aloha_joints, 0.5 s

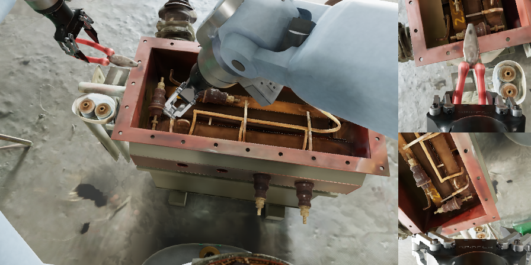R joints -83 -76 75 104 -41 40 13, 427 86 840, 23 41 -88, -87 50 1, 103. L joints 105 62 -48 -59 -61 -20 71, 602 329 747, 6 -17 -98, -95 31 -11, 58. Camera 108 28 1380, 40 2 -92, 4 -100 0
[1.841, 1.081, -0.836, -1.024, -1.063, -0.355, 1.244, 0.56, -1.447, -1.321, 1.313, 1.811, -0.712, 0.696, 0.235, 0.99]

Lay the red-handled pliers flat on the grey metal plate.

[2.065, 1.090, -0.841, -0.735, -1.098, -0.385, 1.262, 0.16, -1.423, -1.344, 1.284, 1.810, -0.707, 0.678, 0.258, 1.00]
